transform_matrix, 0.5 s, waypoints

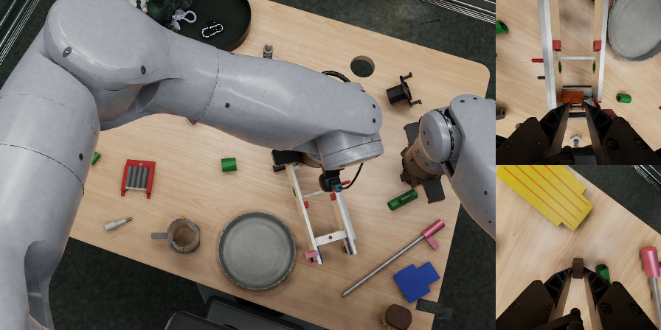R 433 -176 16, 0 1 -100, -85 -53 0, 15. L 388 21 94, 15 12 -98, -58 81 1, 23. Camera 93 23 937, 27 9 -96, 33 -95 0
right matrix: 0.525 -0.851 -0.003 0.433 -0.851 -0.525 0.005 -0.176 -0.006 0.000 -1.000 0.016; gripper: 0.015
left matrix: -0.797 -0.583 0.155 0.388 -0.571 0.812 0.121 0.021 -0.196 0.008 -0.980 0.094; gripper: 0.023

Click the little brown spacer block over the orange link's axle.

right matrix: 0.525 -0.851 -0.003 0.432 -0.851 -0.525 0.005 -0.176 -0.006 0.000 -1.000 0.016; gripper: 0.000
left matrix: -0.805 -0.587 -0.080 0.395 -0.586 0.809 -0.044 0.026 0.090 0.011 -0.996 0.093; gripper: 0.000
